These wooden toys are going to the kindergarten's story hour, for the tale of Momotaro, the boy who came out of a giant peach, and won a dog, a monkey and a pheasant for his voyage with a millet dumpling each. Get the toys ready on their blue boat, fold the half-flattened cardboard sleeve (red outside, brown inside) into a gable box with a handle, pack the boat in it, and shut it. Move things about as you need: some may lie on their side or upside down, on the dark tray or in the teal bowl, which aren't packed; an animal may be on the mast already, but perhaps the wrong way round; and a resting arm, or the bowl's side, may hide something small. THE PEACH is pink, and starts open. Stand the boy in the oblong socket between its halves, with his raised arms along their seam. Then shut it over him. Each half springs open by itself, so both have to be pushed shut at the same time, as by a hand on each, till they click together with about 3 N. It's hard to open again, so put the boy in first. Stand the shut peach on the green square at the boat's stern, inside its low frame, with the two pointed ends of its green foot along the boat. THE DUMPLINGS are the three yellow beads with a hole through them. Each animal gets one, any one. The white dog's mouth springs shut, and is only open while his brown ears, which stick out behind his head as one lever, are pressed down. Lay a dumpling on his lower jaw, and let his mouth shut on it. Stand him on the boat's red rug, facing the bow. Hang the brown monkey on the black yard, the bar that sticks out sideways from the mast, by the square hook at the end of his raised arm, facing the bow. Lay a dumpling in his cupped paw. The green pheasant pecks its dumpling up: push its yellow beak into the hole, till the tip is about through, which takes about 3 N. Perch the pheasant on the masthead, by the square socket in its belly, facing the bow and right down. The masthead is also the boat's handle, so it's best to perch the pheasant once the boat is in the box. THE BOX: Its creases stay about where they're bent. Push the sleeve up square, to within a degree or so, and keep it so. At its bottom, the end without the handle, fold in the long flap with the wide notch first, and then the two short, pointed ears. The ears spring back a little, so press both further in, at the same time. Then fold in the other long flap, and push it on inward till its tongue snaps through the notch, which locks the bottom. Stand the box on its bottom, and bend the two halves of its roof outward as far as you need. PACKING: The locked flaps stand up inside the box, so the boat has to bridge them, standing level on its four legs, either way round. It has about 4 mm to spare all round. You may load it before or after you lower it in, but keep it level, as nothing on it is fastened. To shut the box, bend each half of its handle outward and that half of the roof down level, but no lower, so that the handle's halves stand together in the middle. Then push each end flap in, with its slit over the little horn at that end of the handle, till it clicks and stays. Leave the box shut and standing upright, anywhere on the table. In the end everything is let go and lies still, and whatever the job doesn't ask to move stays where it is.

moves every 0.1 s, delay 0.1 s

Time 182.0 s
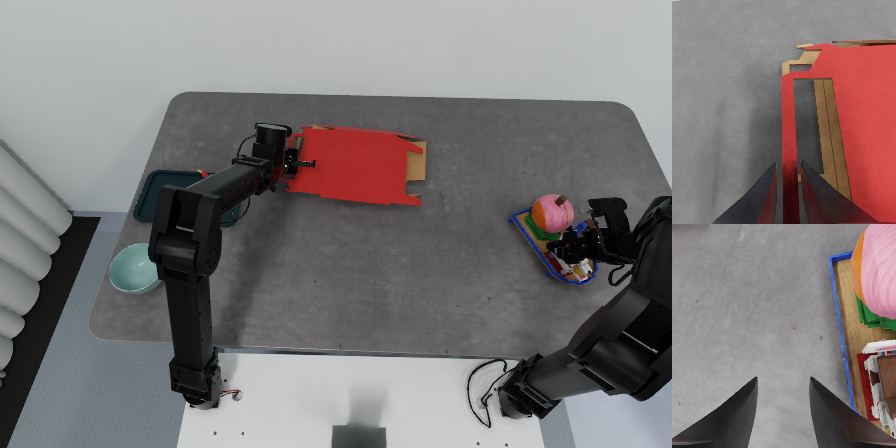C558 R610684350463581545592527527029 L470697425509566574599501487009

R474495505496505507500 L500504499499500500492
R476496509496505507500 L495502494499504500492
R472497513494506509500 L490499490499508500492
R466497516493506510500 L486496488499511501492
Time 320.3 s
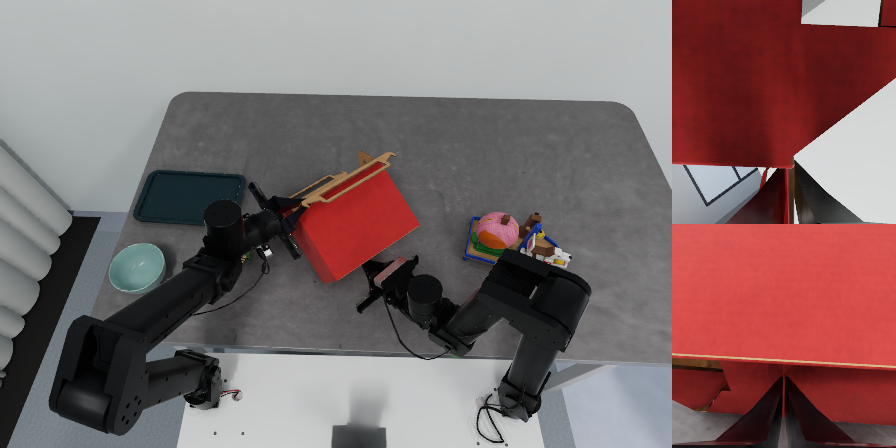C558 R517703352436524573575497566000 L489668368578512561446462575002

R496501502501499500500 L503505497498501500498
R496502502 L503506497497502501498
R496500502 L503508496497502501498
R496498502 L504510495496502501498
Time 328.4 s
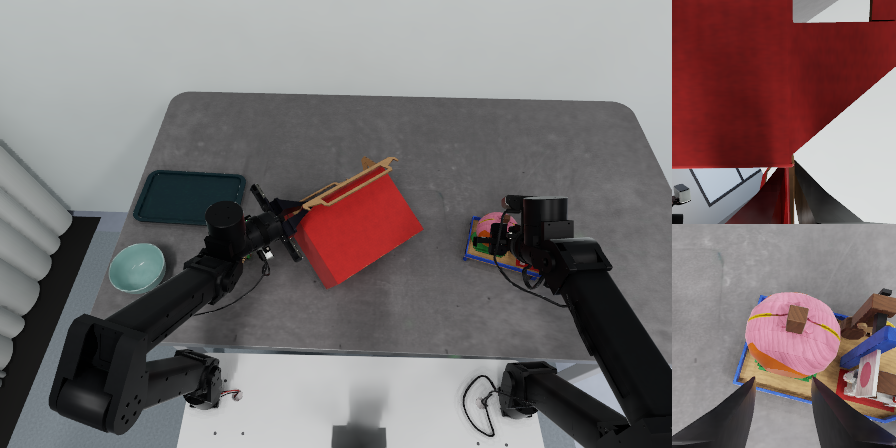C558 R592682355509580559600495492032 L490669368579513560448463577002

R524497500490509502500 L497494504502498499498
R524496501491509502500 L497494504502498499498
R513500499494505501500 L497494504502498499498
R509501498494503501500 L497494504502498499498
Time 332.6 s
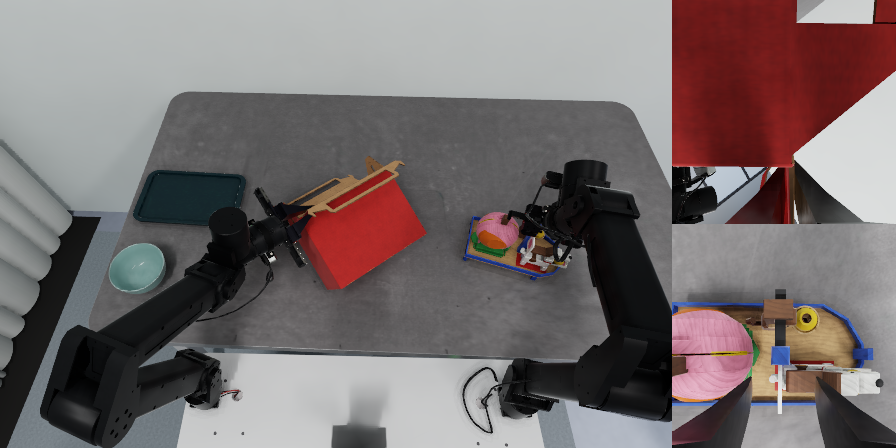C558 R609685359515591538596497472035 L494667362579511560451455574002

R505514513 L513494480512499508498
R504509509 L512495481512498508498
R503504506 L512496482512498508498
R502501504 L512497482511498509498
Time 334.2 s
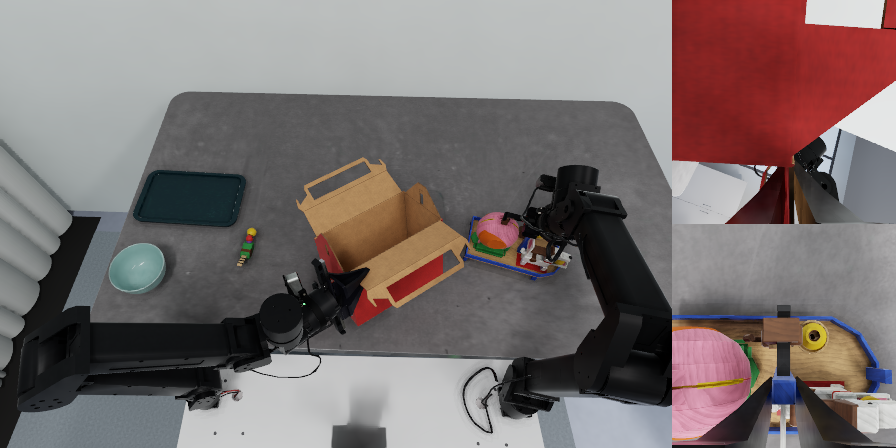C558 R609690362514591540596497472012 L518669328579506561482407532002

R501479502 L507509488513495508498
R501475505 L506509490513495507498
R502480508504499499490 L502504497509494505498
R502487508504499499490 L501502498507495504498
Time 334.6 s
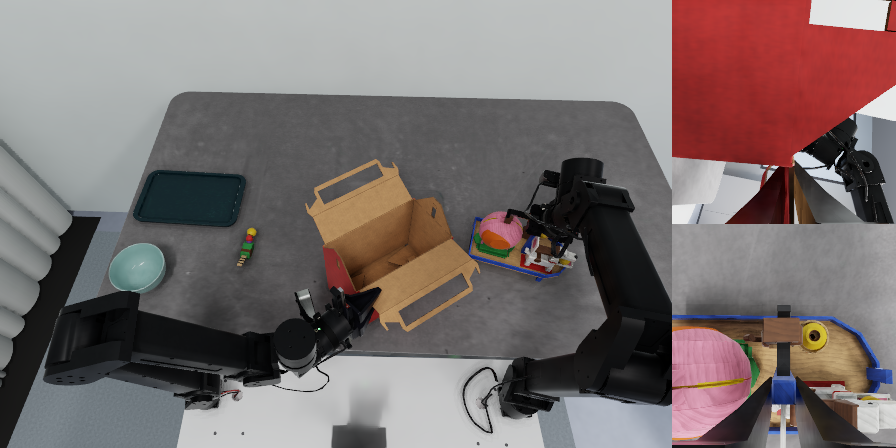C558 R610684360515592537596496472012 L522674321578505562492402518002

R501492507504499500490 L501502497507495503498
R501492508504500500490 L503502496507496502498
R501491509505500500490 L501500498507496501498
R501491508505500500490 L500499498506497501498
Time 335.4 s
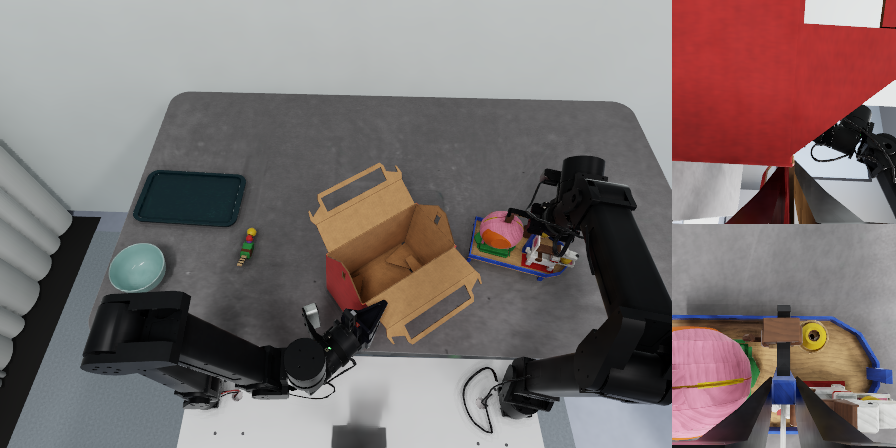C558 R610684360515592536596495472012 L524677317576502565498400506002

R501491508505500500490 L501502498504498502498
R501493507504500500490 L500501500503499502498
R501495505503500500490
R500496504 L499500502
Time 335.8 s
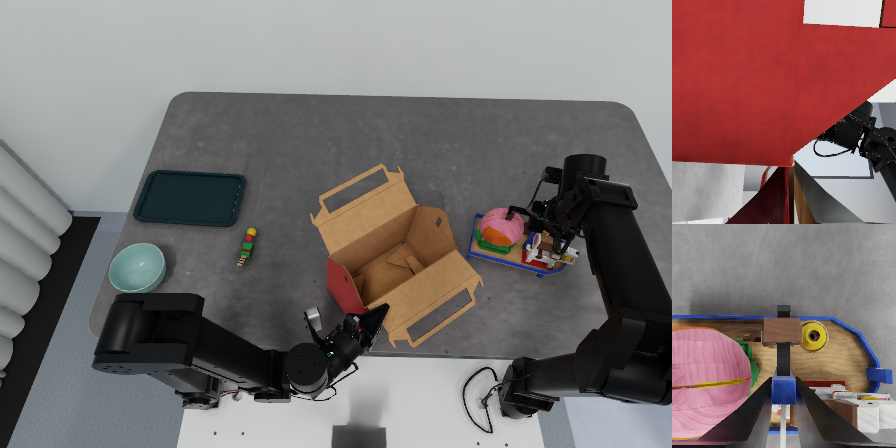C558 R610683361515591538596496472012 L525678317576501565499400503002

R500496504
R500496504 L499500502
R501496504 L499500502
R500496504
R500496504
R500496504 L499500502
R500496504 L499500502
R500496504
R500496504
R500497503
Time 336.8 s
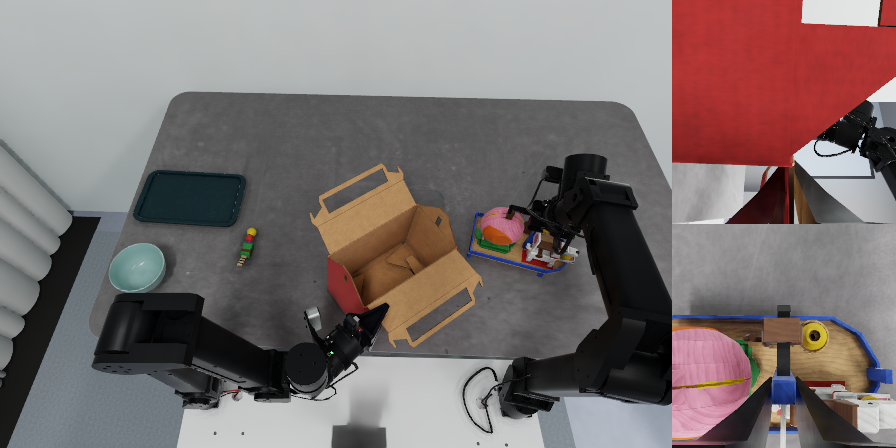C558 R610683362515591539596496472012 L525678317576501565500400502002

R500498501
hold
hold
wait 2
L500500500500499500524
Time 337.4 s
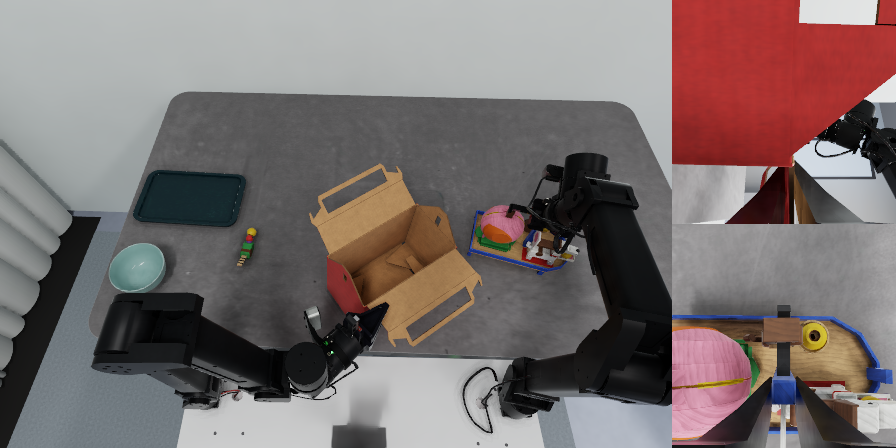C558 R610683362515591540596496472012 L525678317576502566500400502002

L500500500500499500524
L500499500500500499517
L500497500
L500496500
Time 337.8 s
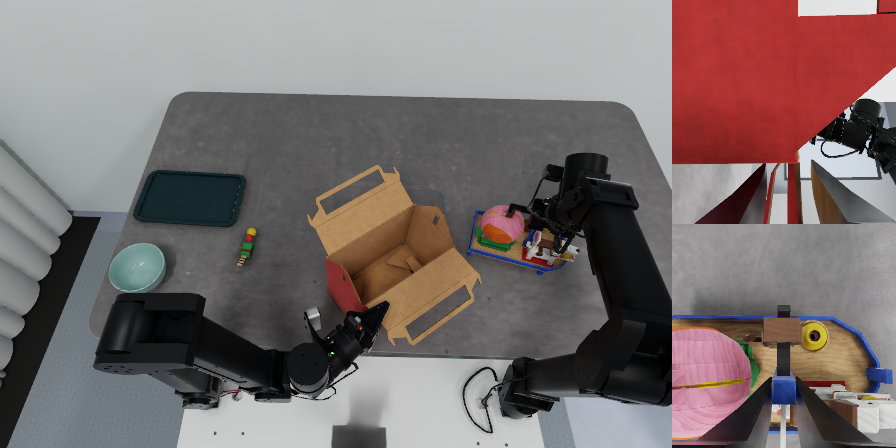C558 R610683362515591540596496472012 L525679317575503566502400502024

L500496500
L500496500
L500497500
L500497500
R499487494 L500496500
R498473488 L500496500
R498476488 L500496500
R498477487500500500490 L492496492
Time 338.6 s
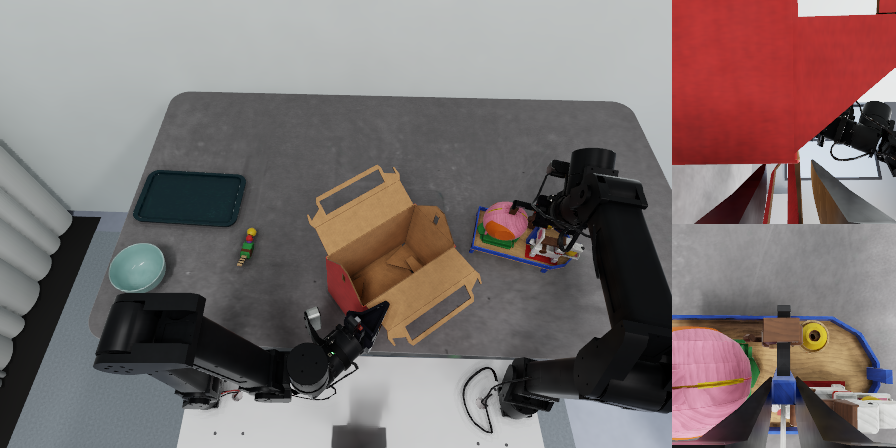C558 R609674360515589542596497472012 L525679317575503566502400502024

R498475483 L484497484
R498478485 L485498487
R498476487500499500490 L484498488
R497474485 L481497484
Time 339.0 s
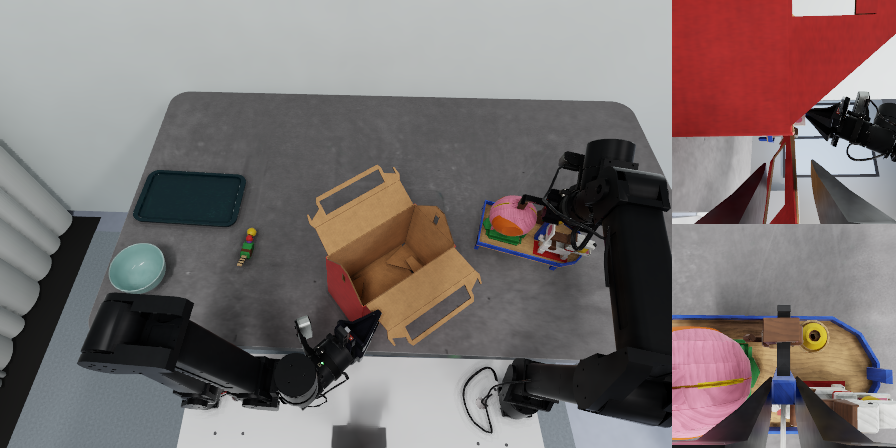C558 R609665356515589543596497472012 L520679312576502565502400502024

R498479486 L485498488
R497478485 L486501501503497505500
R497475482499499500490 L484504510506495511500
R498481485 L487505510505496510500
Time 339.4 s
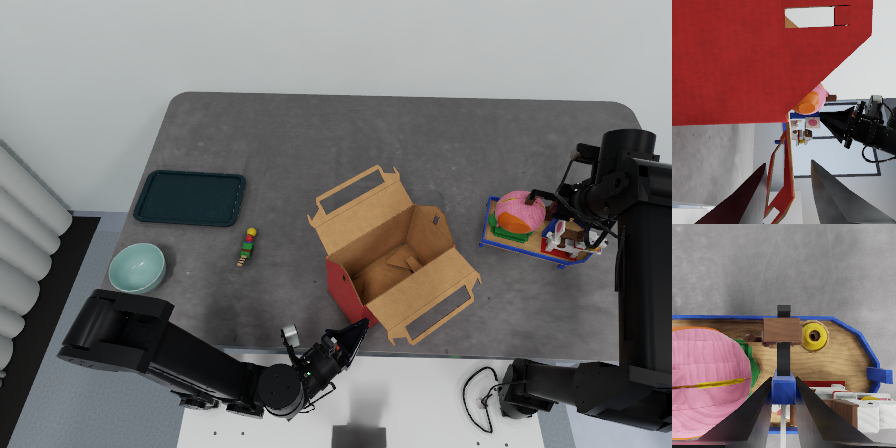C558 R608654351515589544596497472012 L514678310574504567507400498024

R497483481 L487506510506496511500
R495481476499499499490 L485506511507497513500
R496485479 L488504509506497510500
R494487477501498499490 L487506509505497512505
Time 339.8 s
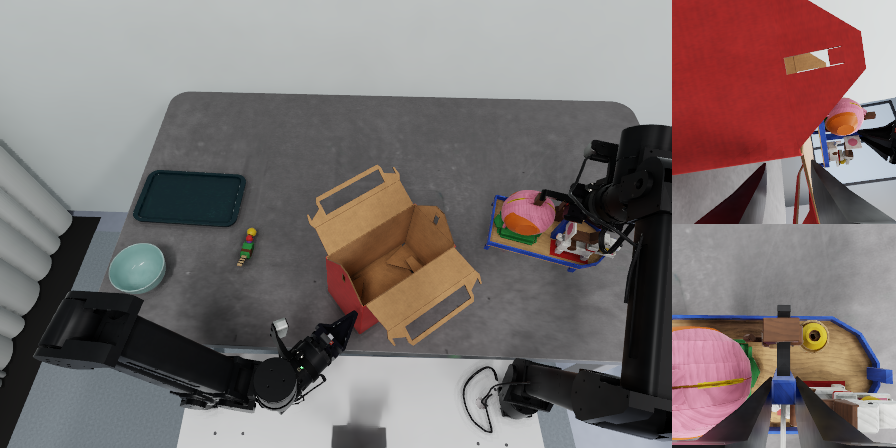C558 R606646344516587546596497473012 L509681314570509571522403490024

R492488473501496499490 L484506511506497514505
R492490477501497500490 L487505509504497512500
R483493481500493500490 L487506509504498513500
R474495483499488500490 L485506511505497514500
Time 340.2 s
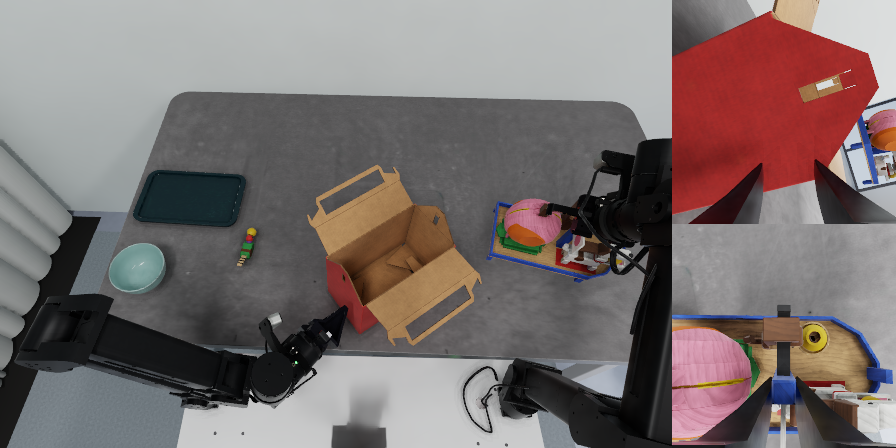C558 R602642336514586549597497477012 L503683318565516574539409485028

R479497486499491500490 L489504508504498511500
R478499489499490500490 L488504509503498512500
R473501492499488500490 L484504512503498515500
R466501491499485500490 L480506514503498518505
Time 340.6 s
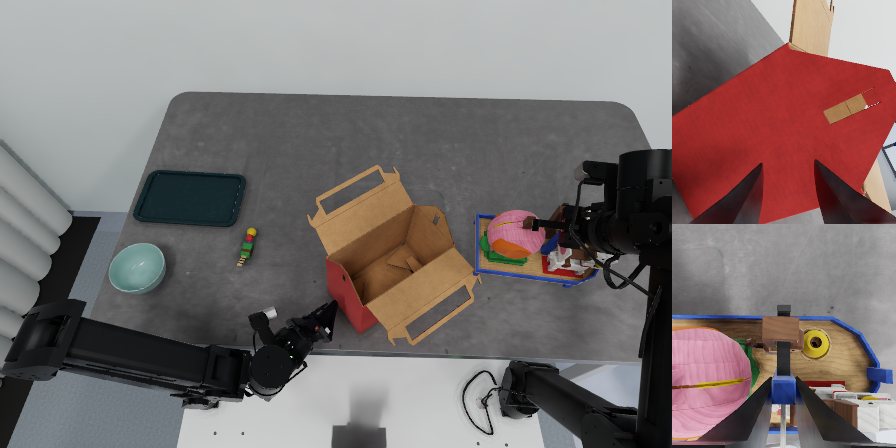C558 R592640332505586551600497494012 L498685322559523577555419482028

R466502490499486500490 L479508514503498520505
R469502490498487499490 L479507515502498520500
R471501490499487499490 L479507515501499520500
R471501489499487499490 L479507515499499519500
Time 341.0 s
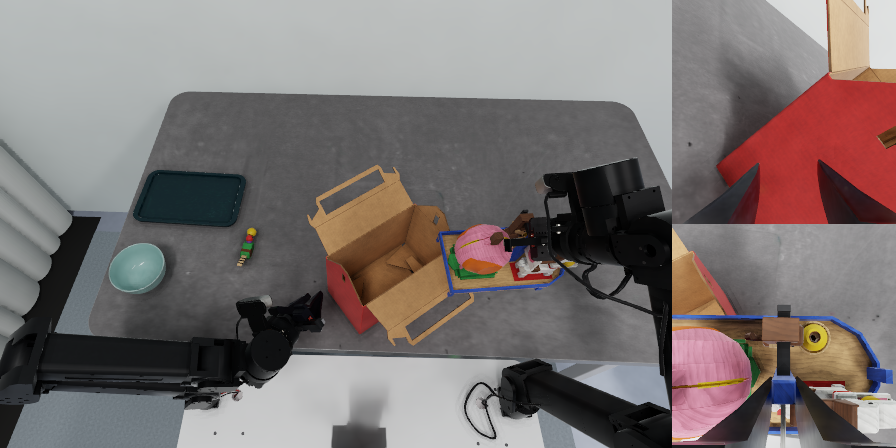C558 R578640328492586550599499517012 L489689328548536580576438482033

R471501488499487499490 L478507515498500519500
R472502488500487498490 L477507516497500519505
R473502488500487498490 L477507516497501519505
R474502488500487498490 L477507517495501518505
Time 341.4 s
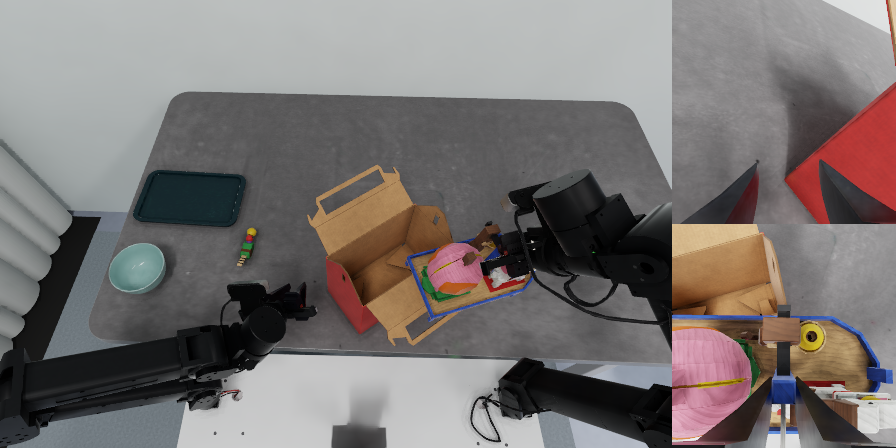C558 R566640323481586547593500538012 L479693335535551579591460485036

R473501488501487498490 L477506517494502517500
R473501489501487498490 L476506518493503516500
R473501489502487498490 L476507519492503516500
R484500496502493498490 L476507521491504515505
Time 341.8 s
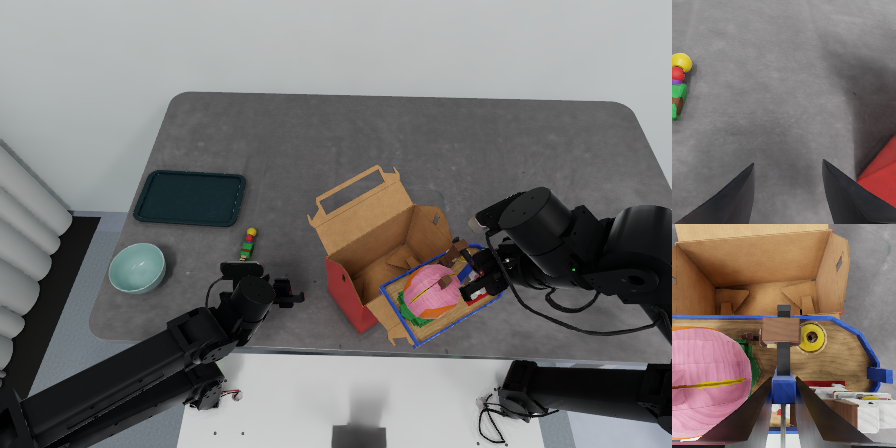C558 R555640317472587541582500557012 L468697342521566572598482488038

R495499502 L475507522490505513505
R501499506503502499490 L485502515494504508500
R502500505503501498490 L485502515494505506500
R502500505502501498490 L481503519493504506500
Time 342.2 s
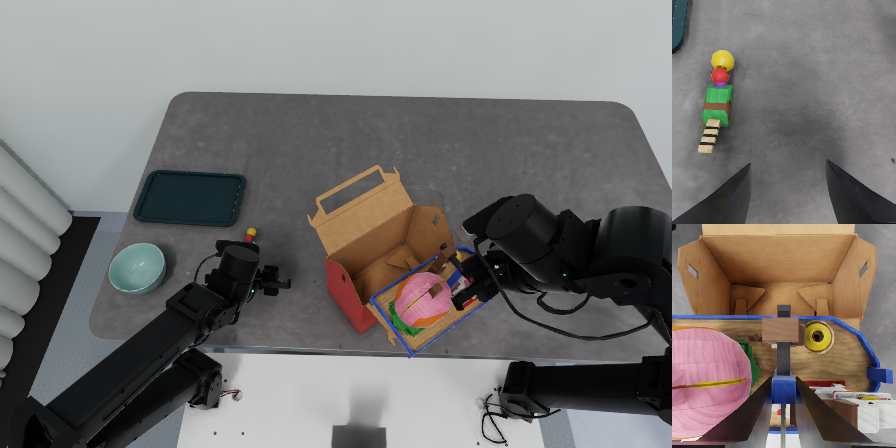C558 R553640317471587540581500559012 L459700348512578562599495486043

R502501505502501498490 L481503520493503505500
R501501504 L485502517494504503506
R501501504 L487501515496503501506
R501501504 L490500514497503500500
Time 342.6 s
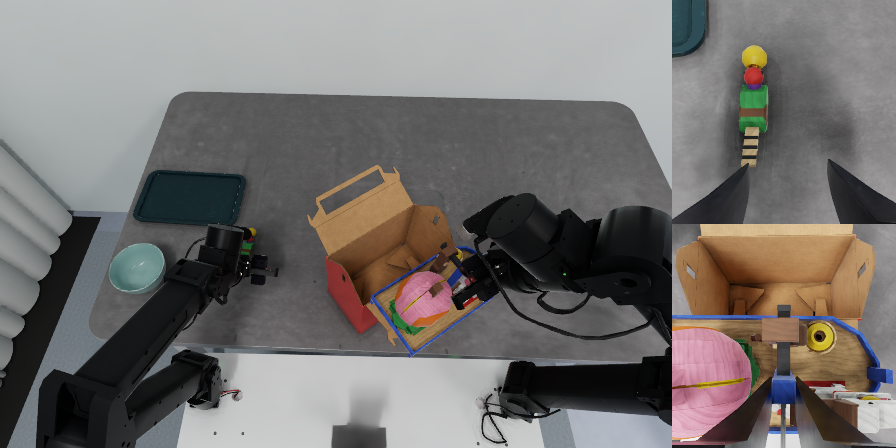C558 R553640317471587540581500558012 L451703353508585552599500484047

R501501504 L492499513498502500500
R501501504 L494498511
R501501504 L496497509500501500500
R501501504 L497497510
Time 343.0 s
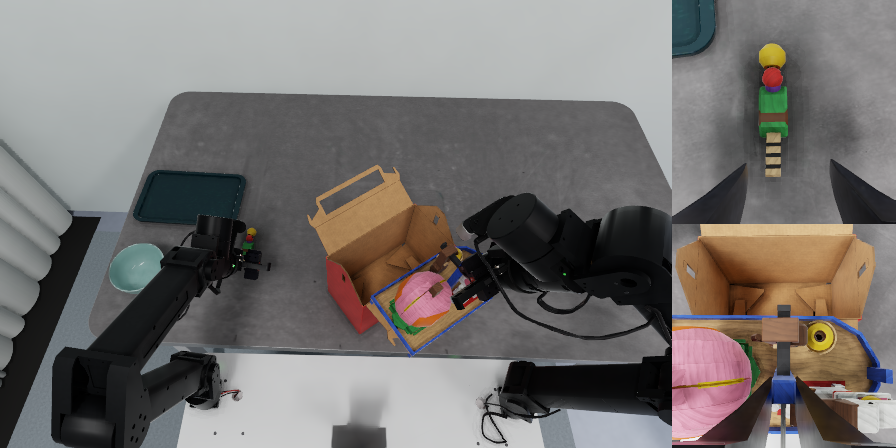C558 R553640317471587540581500558012 L448705356508588547598501481048

R501500504 L496497510500501499500
R501500503 L496497510
R501500503 L497496510500500499500
R500500502 L499496508
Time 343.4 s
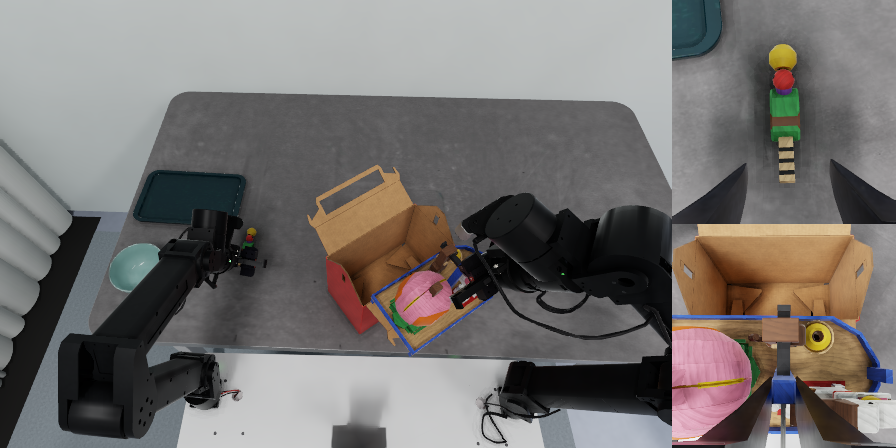C558 R554640317472587541581499558012 L446705357508589544598501480048

L500496506
R501500502 L501496505503500499500
R501500502 L502495505503500499500
R500500502 L502496505503499498500
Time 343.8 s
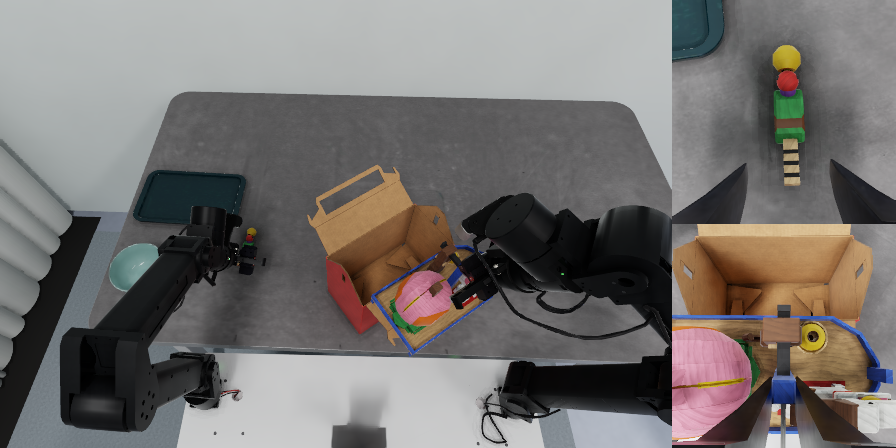C558 R554640317472587541581499558012 L445705358508590544598502480048

R500500502 L502496505503499498500
R501500502 L502496505502499498500
R501500502 L502496505
R500500502 L501497505
